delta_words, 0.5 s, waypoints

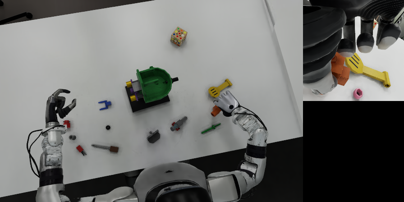R 295 809 179, 22 97 15, 63 -2 -77, 32, tips -9 -77 133, -10 -121 133, 2 -77 89, 16 -82 84, 33 -86 75. L -279 659 178, 65 42 63, -63 -17 76, 27, tips -6 76 134, -7 116 132, 3 80 84, 18 83 80, 32 84 73. Camera 864, 0 97 24, 100 0 0

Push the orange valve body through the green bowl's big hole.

R left 1 up 40 away 1 tipaway 1 tipleft 1 close 15t500500500r500500500 L tipaway 0 open 4t500501500i500499500r500500500
